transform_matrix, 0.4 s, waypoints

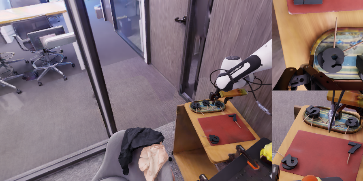R 528 -349 24, 0 0 -100, 44 90 0, 76. Camera 64 439 839, 71 -31 -64, -47 -88 -10
matrix: -0.896 0.444 -0.005 0.528 0.444 0.896 -0.001 -0.349 0.004 -0.003 -1.000 0.024; gripper: 0.076

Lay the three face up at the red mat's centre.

matrix: -0.895 0.445 -0.007 0.528 0.445 0.895 0.001 -0.350 0.007 -0.002 -1.000 0.023
